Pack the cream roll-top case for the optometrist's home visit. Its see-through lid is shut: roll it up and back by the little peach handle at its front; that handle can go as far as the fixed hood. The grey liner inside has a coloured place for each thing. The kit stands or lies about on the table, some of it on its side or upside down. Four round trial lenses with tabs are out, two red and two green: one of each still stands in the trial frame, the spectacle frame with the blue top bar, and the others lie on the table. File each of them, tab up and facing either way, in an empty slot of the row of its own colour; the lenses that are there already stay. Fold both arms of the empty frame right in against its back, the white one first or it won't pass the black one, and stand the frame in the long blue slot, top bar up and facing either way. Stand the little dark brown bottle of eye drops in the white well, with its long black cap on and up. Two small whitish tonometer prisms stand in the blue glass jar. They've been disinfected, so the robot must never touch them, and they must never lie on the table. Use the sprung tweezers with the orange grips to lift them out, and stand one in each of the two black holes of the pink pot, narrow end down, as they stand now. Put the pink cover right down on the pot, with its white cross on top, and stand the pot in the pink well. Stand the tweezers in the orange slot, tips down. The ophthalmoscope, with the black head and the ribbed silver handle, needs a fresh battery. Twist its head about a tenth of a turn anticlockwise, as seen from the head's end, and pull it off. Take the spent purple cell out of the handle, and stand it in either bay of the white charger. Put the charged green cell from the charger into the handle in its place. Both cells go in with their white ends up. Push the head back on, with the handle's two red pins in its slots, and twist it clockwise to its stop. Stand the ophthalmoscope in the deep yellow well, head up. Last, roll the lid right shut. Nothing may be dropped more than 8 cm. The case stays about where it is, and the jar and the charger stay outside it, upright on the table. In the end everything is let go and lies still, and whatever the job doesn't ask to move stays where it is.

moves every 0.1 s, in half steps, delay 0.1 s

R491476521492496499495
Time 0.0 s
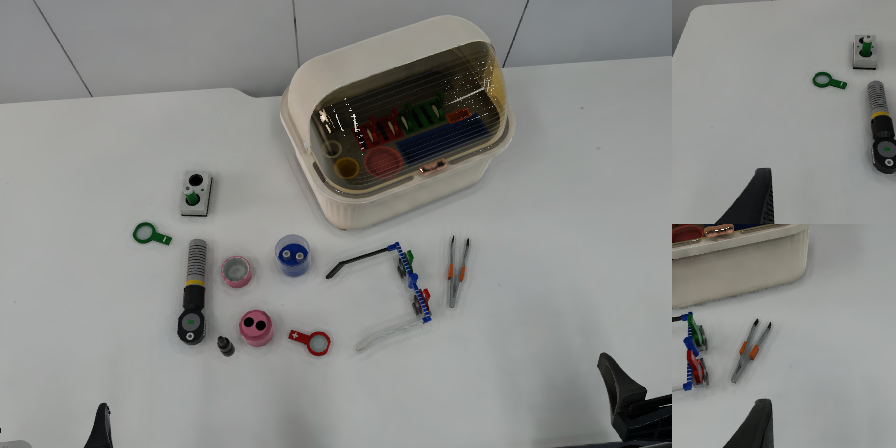C564 R584658289483555582598503519100 L427654268484551584599506515100

R484452544482492497495
R477440563480492495491
R471440573484492496493
R471446579486492496500
R475458561490492497500
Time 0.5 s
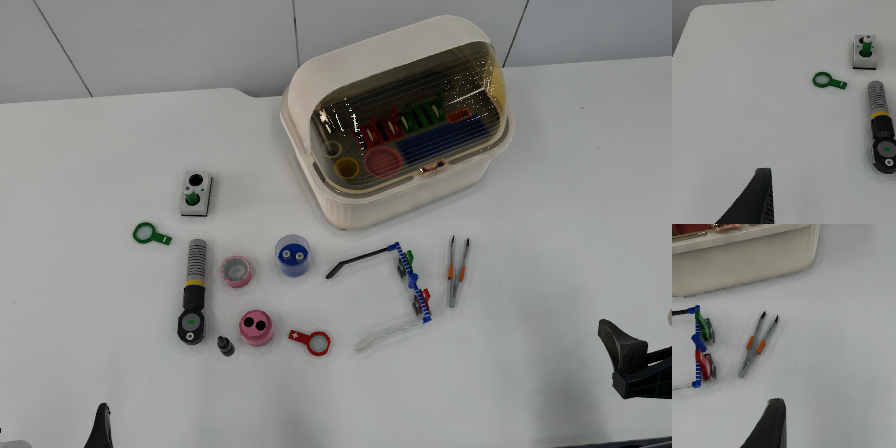C564 R581650298481566573597503522089 L427654268484551584599506515100

R473466563492494497494
R468472570490494497494
R464472582488498496500
R478476570495500495500
R474486569495498495494
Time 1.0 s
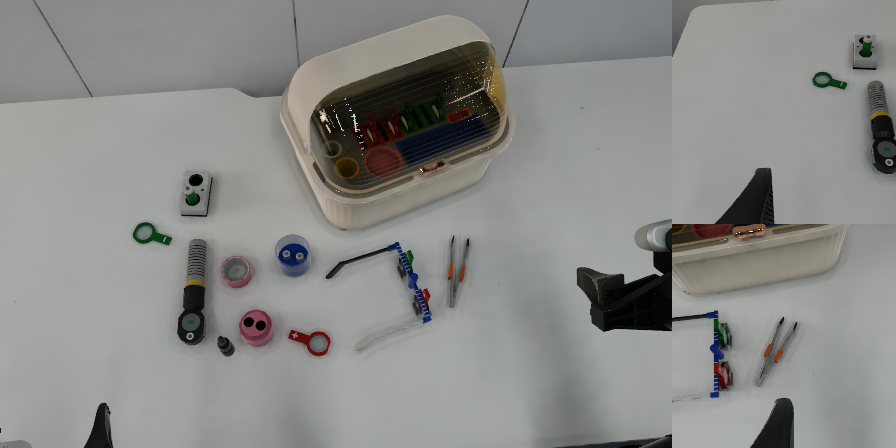C564 R574646311478574563596504528084 L427654268484551584599506515100

R468494572493496495494
R460496581491494495500
R468496566494494497500
R466502566494494497495
R458512569492494497495
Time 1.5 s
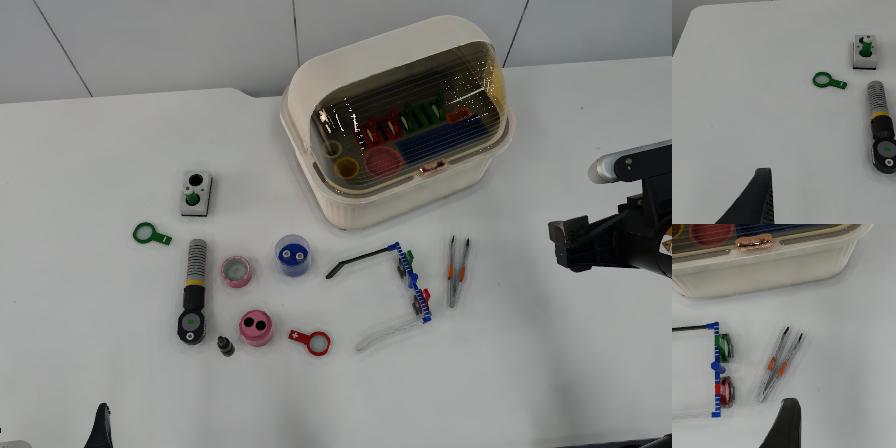C564 R568647324480581555595503530077 L427654268484551584599506515100

R451514576492494497500
R461510561496494497500
R461516559496496497500
R459522563494496497500
R452528570492494497500
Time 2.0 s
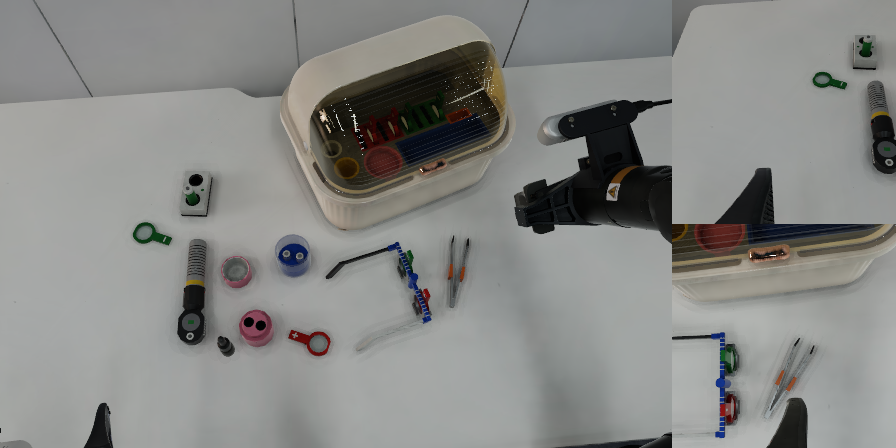C564 R560652335481586548594502534074 L427654268484551584599506515100

R464522557496496497500
R462526553496496497492
R458532555496496497492
R453540562494494497500
R463532549
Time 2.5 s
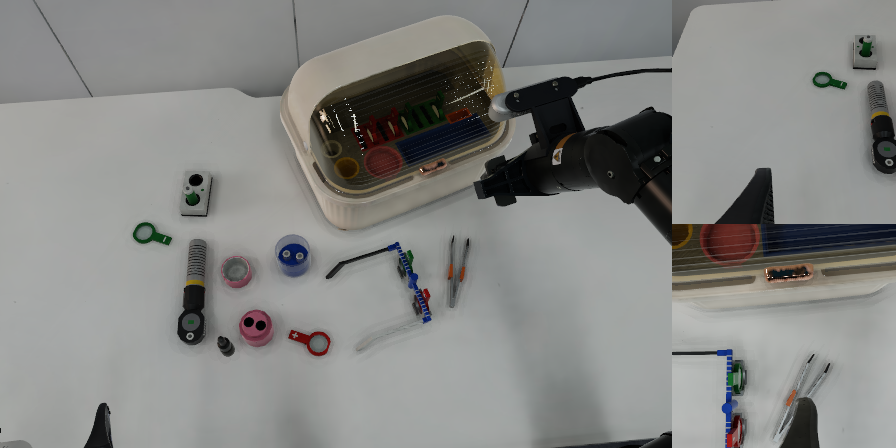C564 R552660346482590541593502537067 L427654268484551584599506515100

R463536547496496497500
R459542547494496497500
R454550552494496497500
R464538539
R469534534498498500500
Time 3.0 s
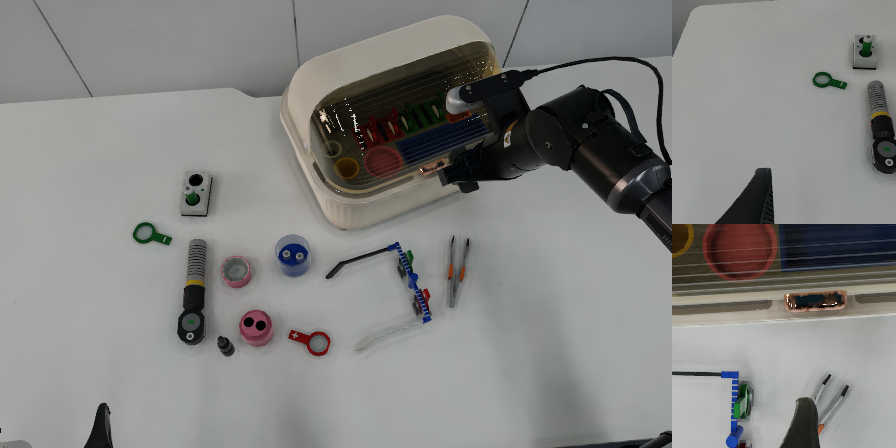C564 R545670354484593534592502539066 L427654268484551584599506515100

R471528532500498500500
R473528531500498500500
R476526527500498500500
R481516522
R483512520502498500500
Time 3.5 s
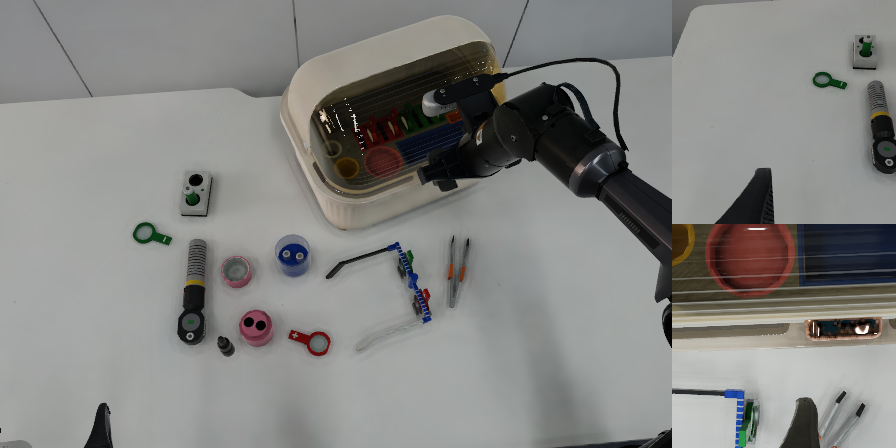C564 R540678358485594530591502541066 L427654268484551584599506515100

R485510518
R485508518502500500500
R485508518
R486508516502500500500
R488510514
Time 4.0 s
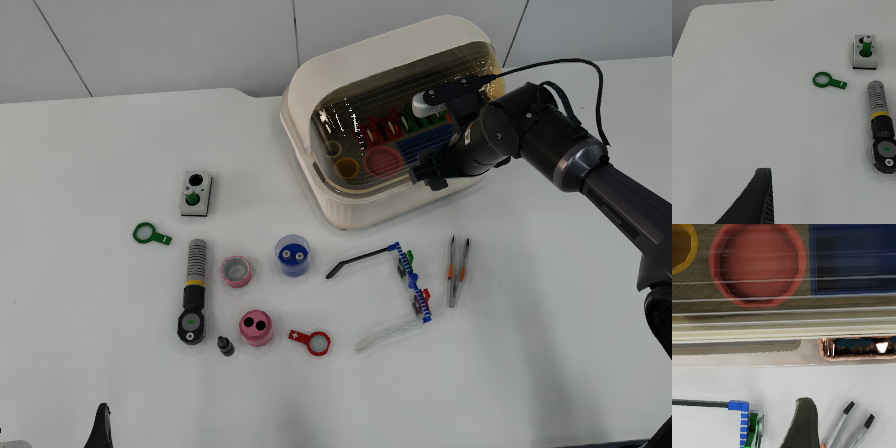C564 R538681360485595529591502542066 L427654268484551584599506515100

R492506515
R494502513
R496496514
R496494514
R496494512
R496496512
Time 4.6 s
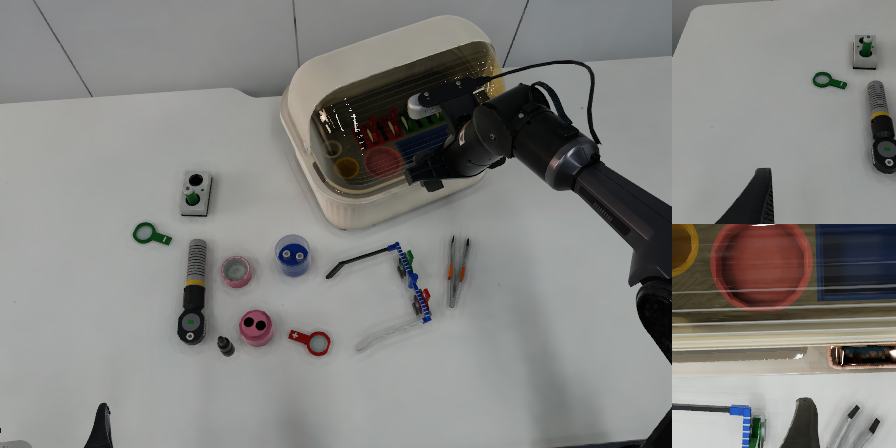C564 R537683360485595528591502542066 L427654268484551584599506515100

R497496510
R499498506
hold
hold
hold
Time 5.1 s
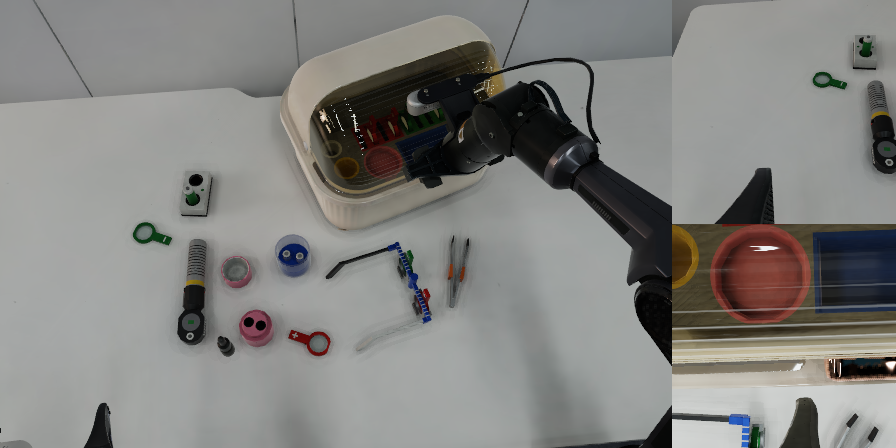C564 R536682362485594530591501542066 L427654268484551584599506515100

hold
R497510504
R495520505
R495520505
R495522503
R496522501
R496524501
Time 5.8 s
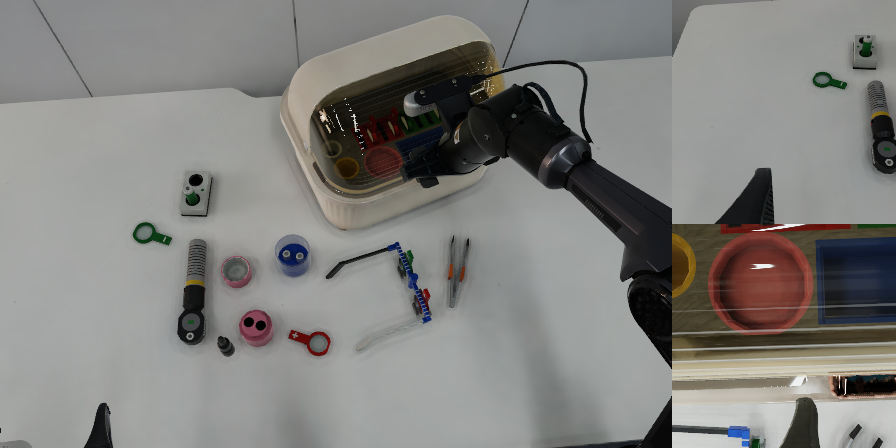C564 R535685363485594530591501542066 L427654268484551584599506515100

R498520498
R500520498
R500522498
R500526498
R501524496498498498500
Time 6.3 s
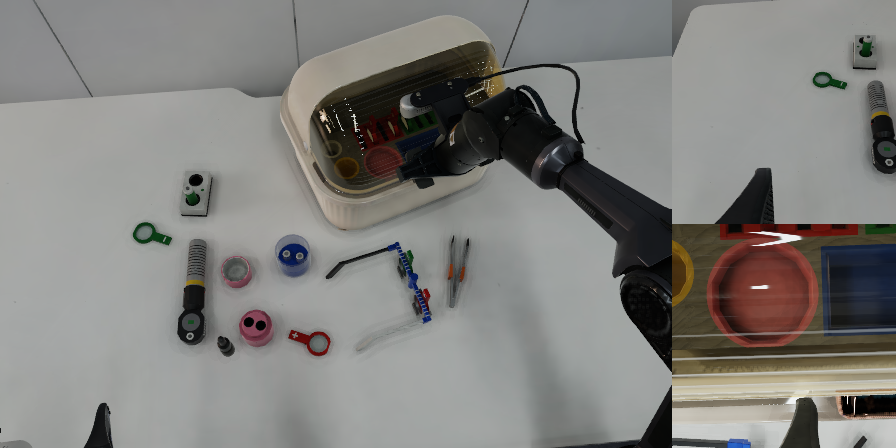C564 R535687364484594531591501542066 L427654268484551584599506515100

R501518496
R500512498
R500508498
R501508496
R501508496
R501508496
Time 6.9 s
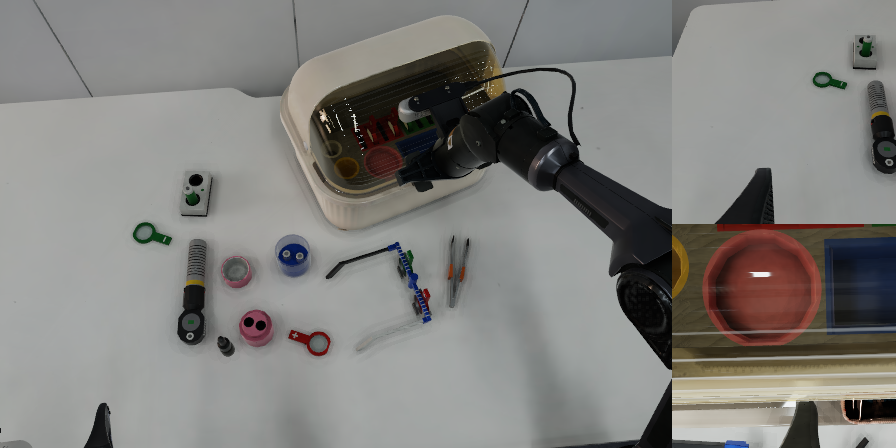C564 R534689364485594530591501542066 L427654268484551584599506515100

R500506498
R502504498
R502504498
hold
hold
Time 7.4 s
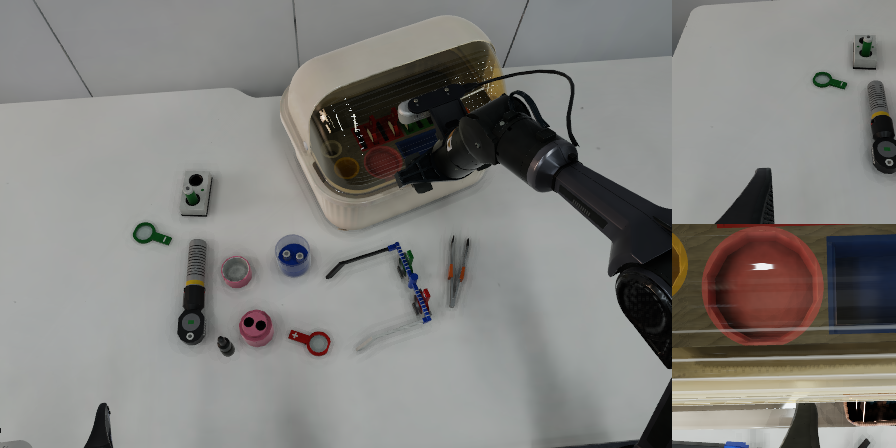C564 R534690364485594530591501542066 L427654268484551584599506515100

R502500498498500500495
R502500498498500500495
R502500498498500500490
R502500498498500500490
R500500498498500500490
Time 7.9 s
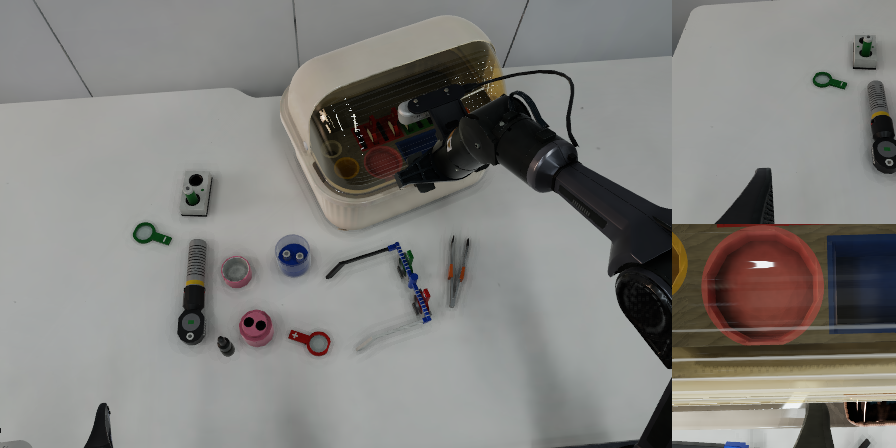C564 R534690364485594530591501542056 L427654268484551584599506515100

R500500498498500500490
R500500498500500500490
R500498500500500500490
R500498500500500500490
R500498500500500500490
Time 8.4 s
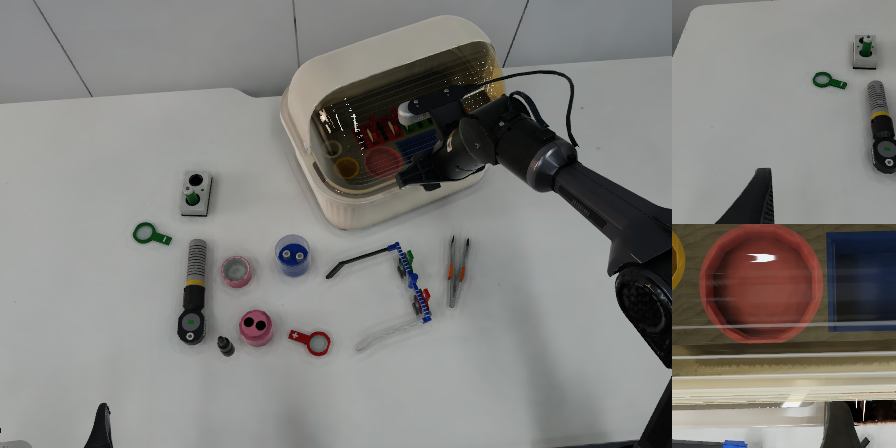C564 R535690364485594530591501542043 L427654268484551584599506515100

R500498500500500500495
R500498500500500500495
R500498500500500500495
R500498500500500500505
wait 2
R500478500506500503500
R500460502509500505500
R497444506513500508500
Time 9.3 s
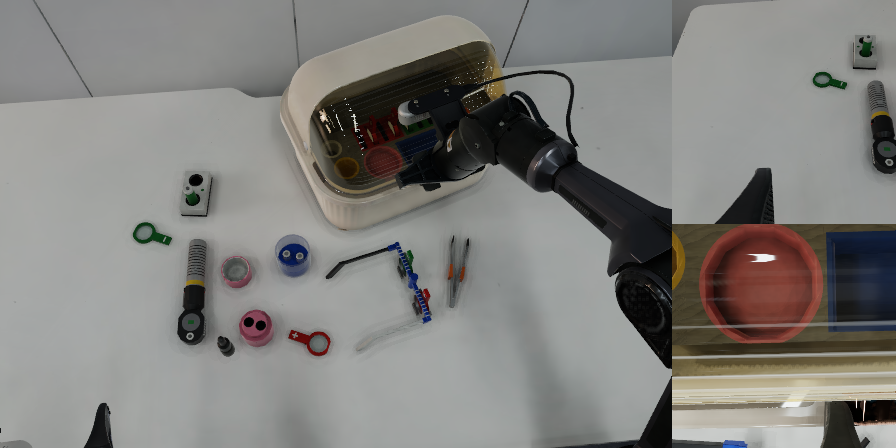C564 R535690364485594530591501542043 L427654268484551584599506515100

R497428510517500508500
R494420515521500511500
R491416521523502511500
R486414528525502512500
R483412534525502512500
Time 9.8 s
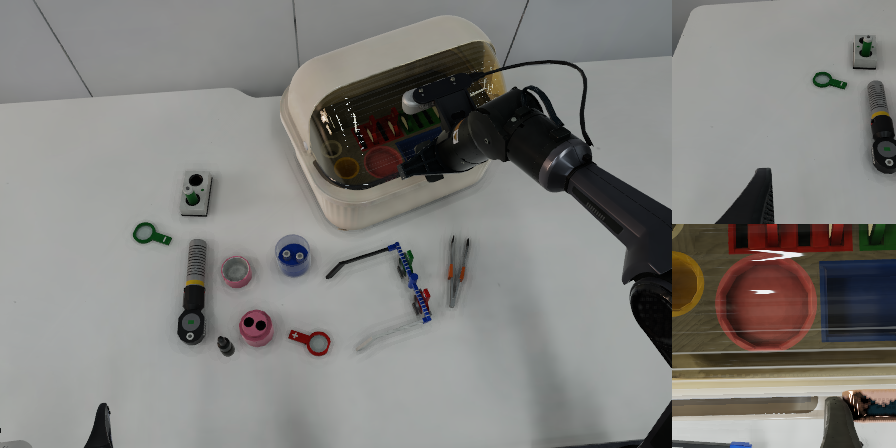C564 R534683365482592535591501542043 L427654268484551584599506515100

R480410544527500512500
R477408549528500514500
R473410559532500515500
R472414567534500517500
R470422570534500517500
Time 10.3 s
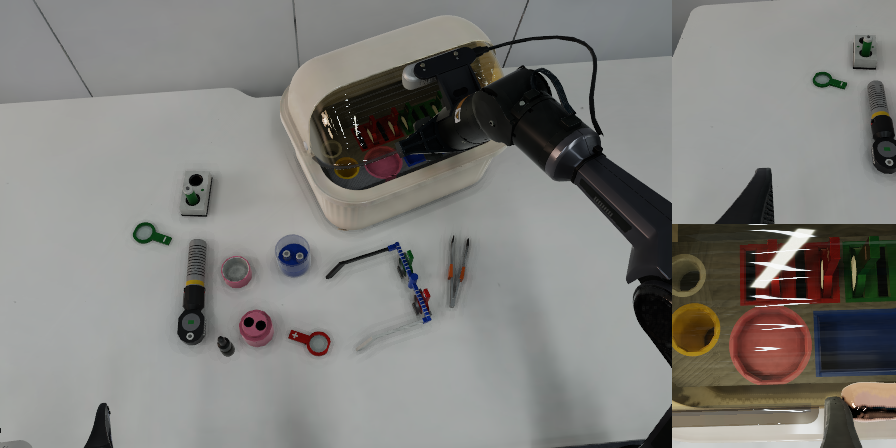C564 R532673370479589542591501542043 L427654268484551584599506515100

R470432572532500515500
R473446561529500512500
R474460553525500512500
R479470548521500509505
R479472546519500509500
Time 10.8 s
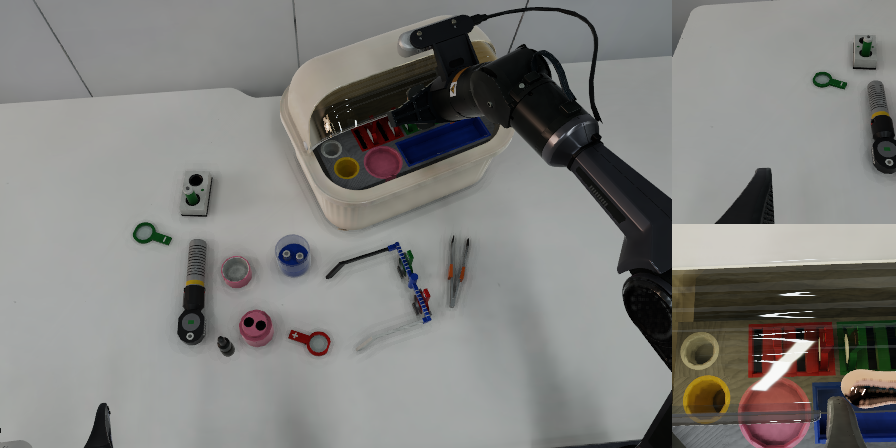C564 R528665378475582552591501542039 L427654268484551584599506515100

R482478538515500506505
R487484533513500506500
R488488531511500506500
R488488531511500506500
R488490531511500506500
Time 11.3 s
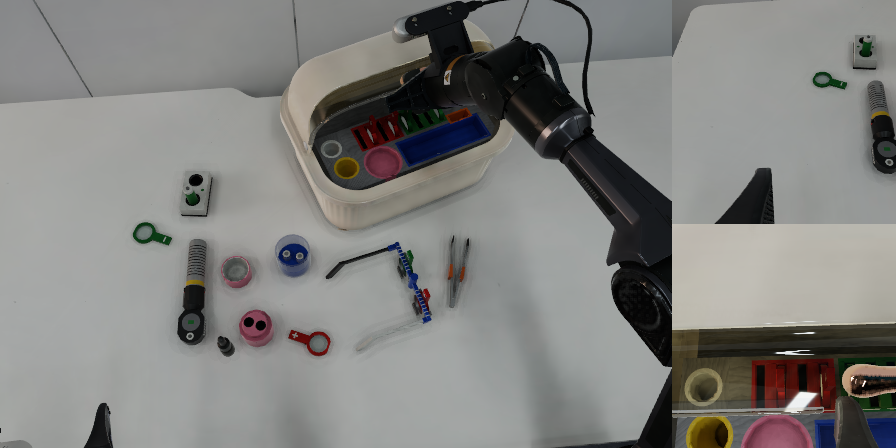C564 R525663383473578556590501543034 L427654268484551584599506515100

R490492529511500506500
R493494523510500503500
R494494517508500503500
R496496514508500503500
R496496514506500503500
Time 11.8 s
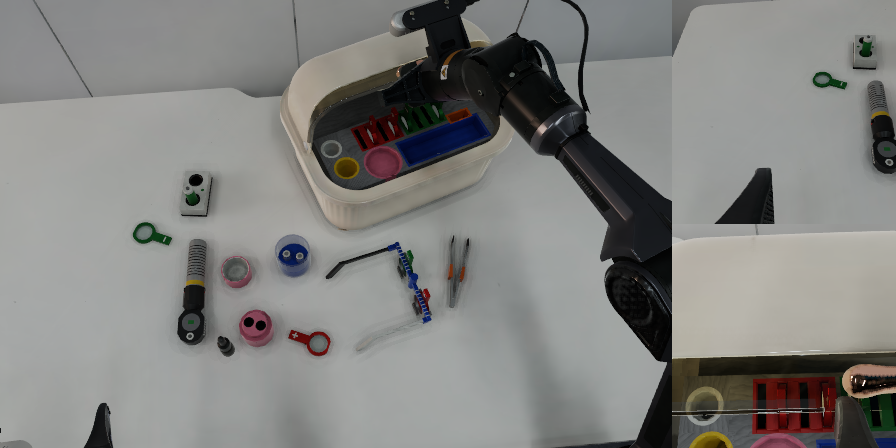C564 R524662385471576558590502543034 L427654268484551584599506515100

R496496514506500503500
R498498512506500503500
R499498510
R499498506
hold
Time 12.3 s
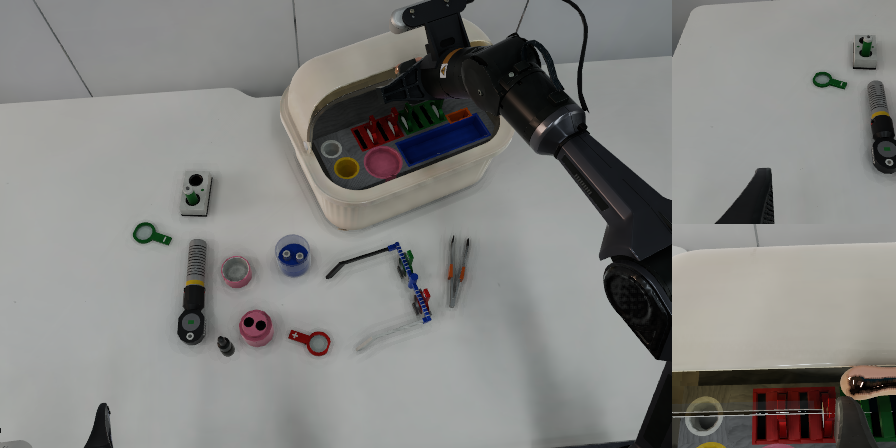C564 R524662387471575559590502543033 L427654268484551584599506515100

hold
R501490492 L511494524490500482494
R504482484 L522488546481498463494
R507476481 L541484579470492443489
R507472477 L558480603465488434492
R507476481 L564492606462484438488
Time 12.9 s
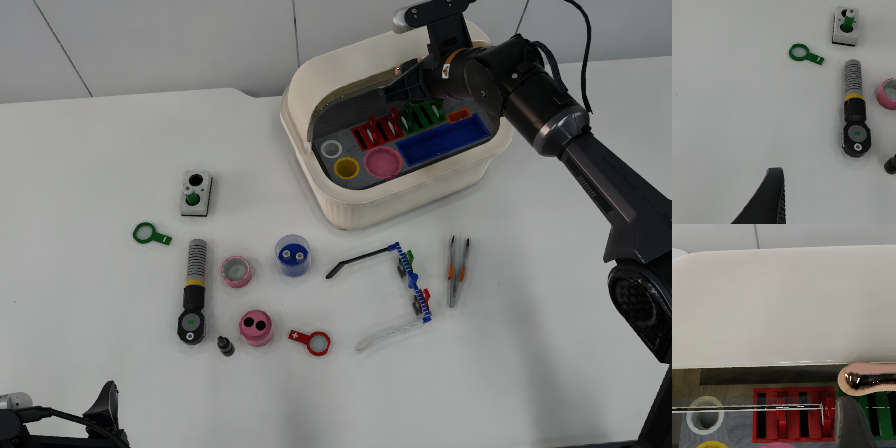C564 R524660386470574560590502543033 L431655275494566574598490517089

R506488485 L555496585474484458492
R506496487 L564508588471480462500
R504500486 L576526594466474467493
R504498486 L593542602460472466493
R504498486 L606560592460470470490
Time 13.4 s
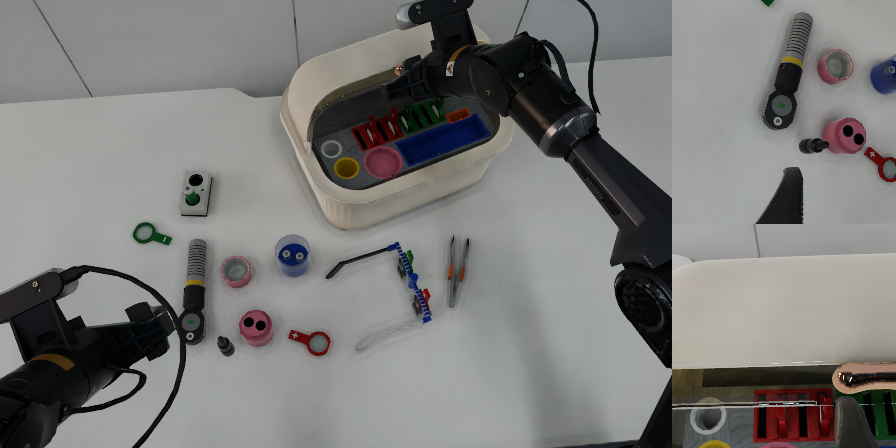C564 R525658385470573561590502543033 L445659293509585553588468536075

R506498489 L610572582459470476493
R503500492 L612584564462470482492
R501500494 L612592552464470487494
L610598536467470491492
L607606527468470495494
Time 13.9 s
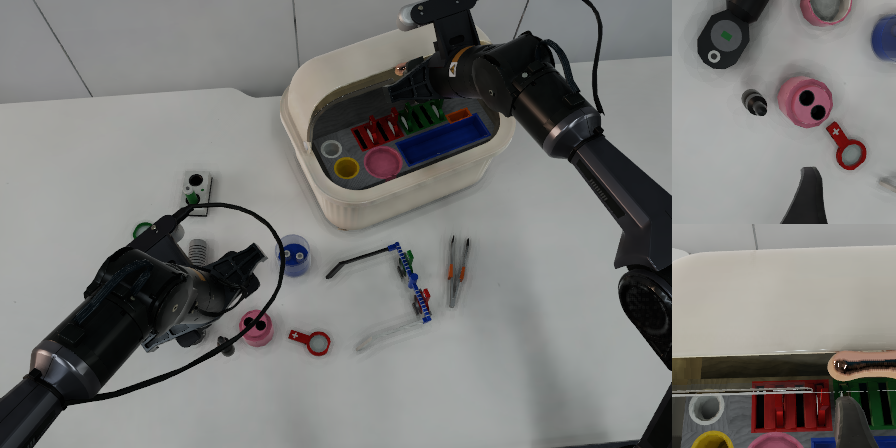C564 R526658384471574560591501543033 L467678306511596525575476562060

L603612513470470500493
L599614502473470504495
L584606492477472505500
L572598488481476505500
L554578488487480506500
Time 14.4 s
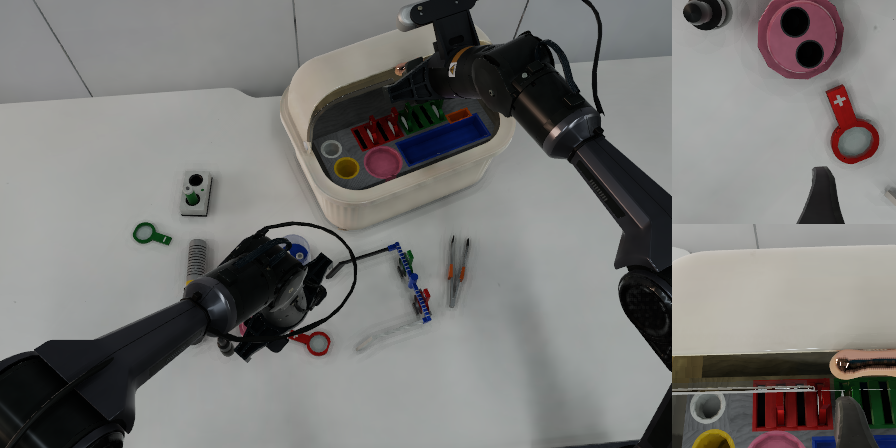C564 R526658384471575560590501543033 L485702306503600505562494578052

L544562488489484505500
L529534494496490501500
L518514501498494500500
L514502504
L512498504
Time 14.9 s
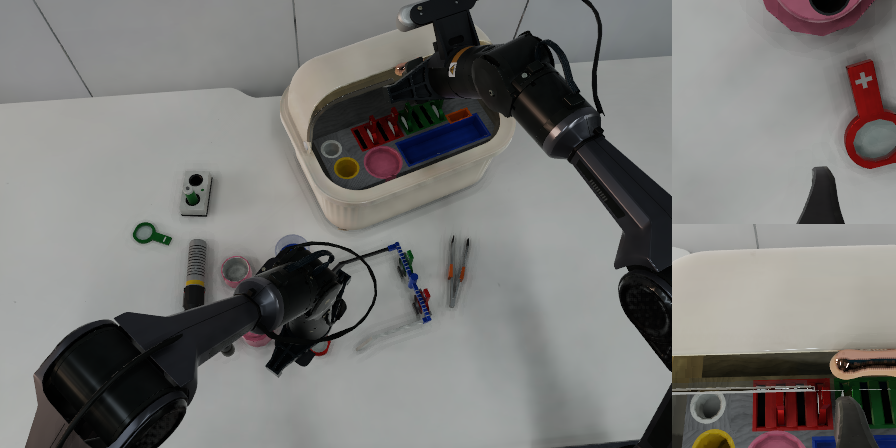C564 R525658384471575560590501543033 L490712304499600499556501583052

L508500501
L508500501
L508500501
L504500501
hold
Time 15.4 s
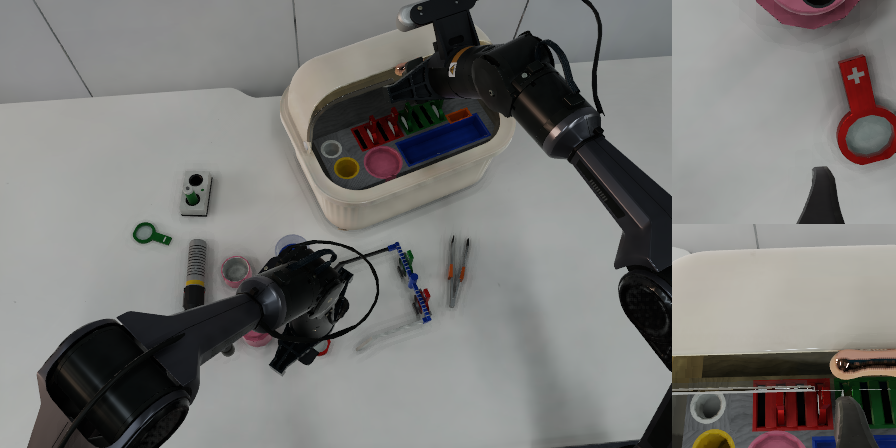C564 R525658384471575560590501543033 L492712305500600499555501583052

hold
hold
L502522502502500498500
L504538503
L504540503
L498540498
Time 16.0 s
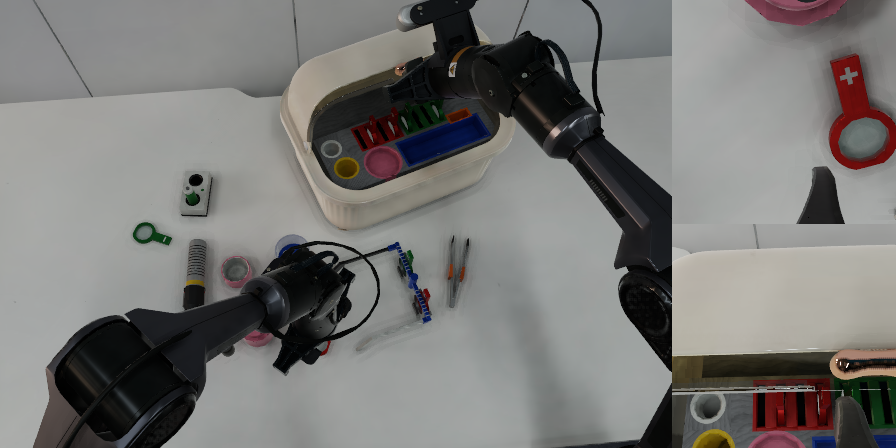C564 R525658384471575560590501543033 L493715306501600500555499584052

L497536495
L495532495
L495526495
L495522495
L493522495
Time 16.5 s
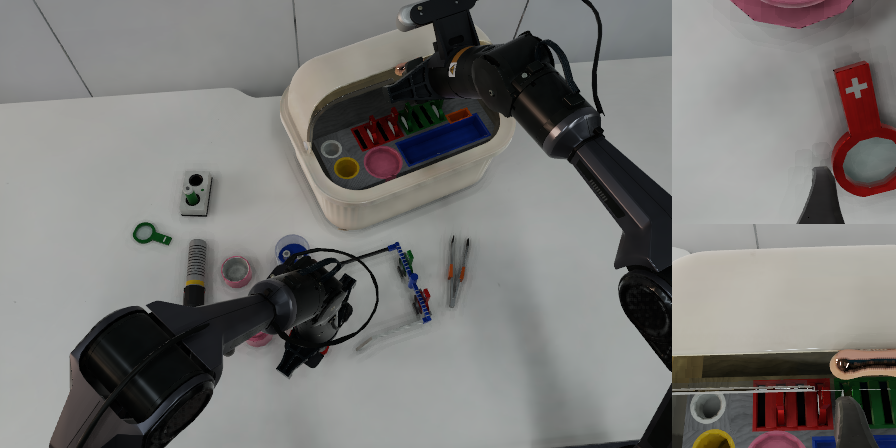C564 R525658384471575560590501543033 L493721306501600500555499584052

L493522495
L491522495
L490518497
L490514497
L490508497
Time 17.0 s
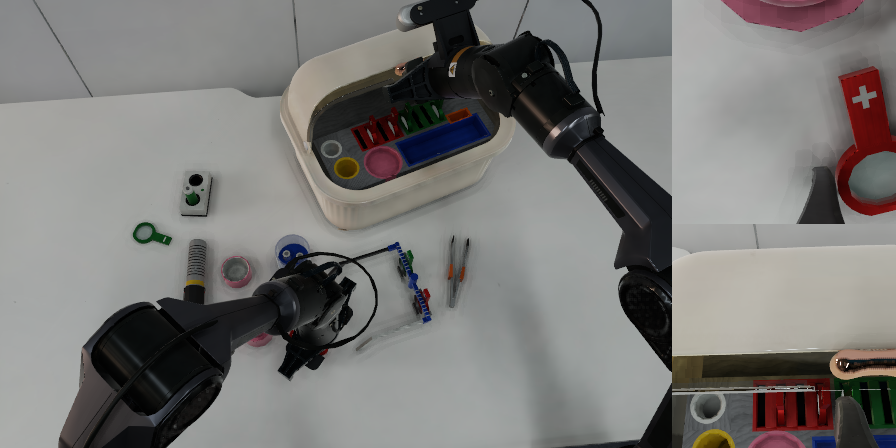C564 R526658384471575560590501543033 L493724306502600500555499584052

L490506497
L490504497
L491504495
L490504497
L494502499
hold
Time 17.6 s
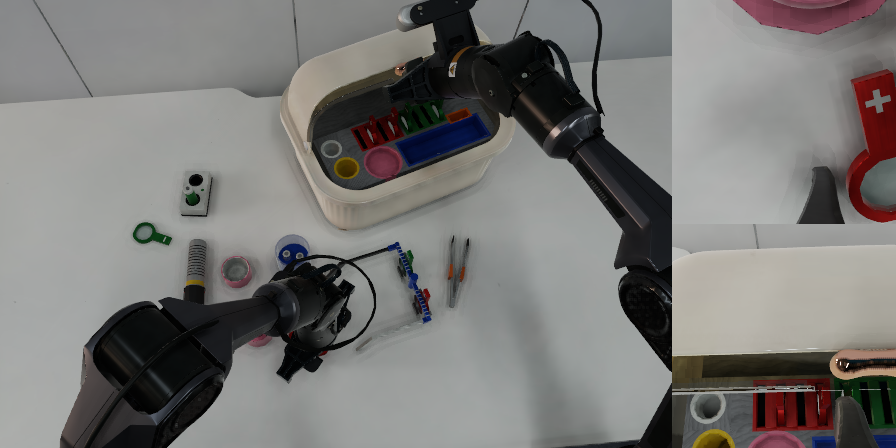C564 R526658384471575560590501543033 L493725305501600500555500584052

hold
L500500500502500500495
L500500500502500500495
L498500500502498500492
L498498502500498500492
L500498502500500500492
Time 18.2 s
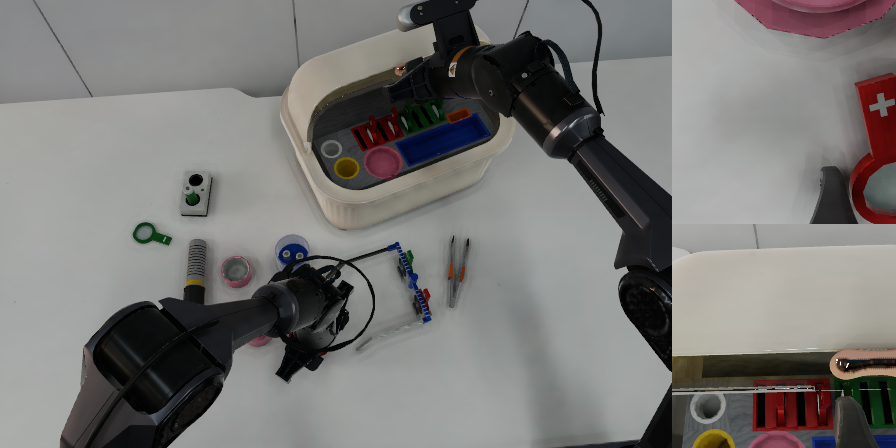C564 R526658384471575560590501543033 L492725305501600500554499584043

L500498500500500500492
L502498500500500500492
L502498500500500500492
L500498502500500500495
L500498502500500498495
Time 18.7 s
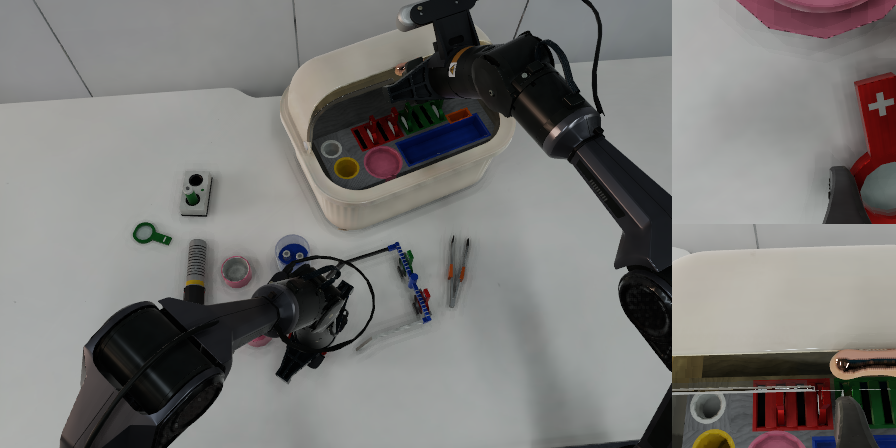C564 R526658384471575560590501543033 L492725305501600500554499584038

L502498502500500498506
hold
hold
hold
R488510470489488505505 L502476500
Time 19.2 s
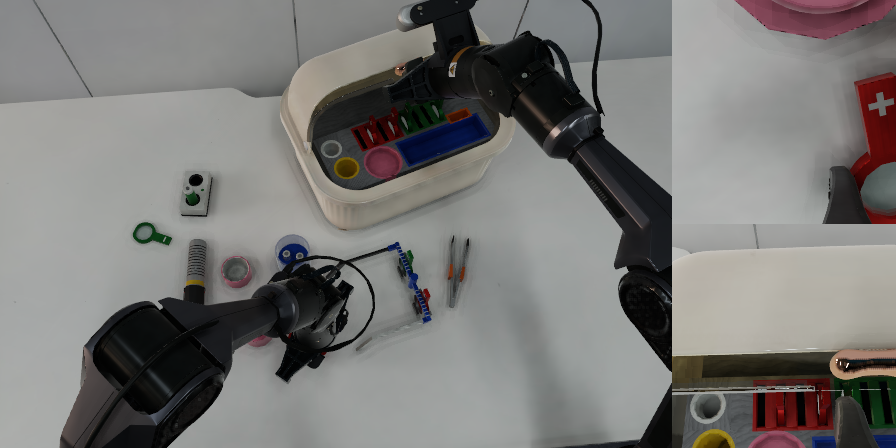C564 R526658384471575560590501543033 L492725305501600500555499584038

R474518440477478509500 L503452496
R473542403462468511505 L506450503505504497500
R478564382452466511500 L507462505507506497500
R484582372448466509507 L521472523518518488500
R488588373448470509500 L533476535529530480500
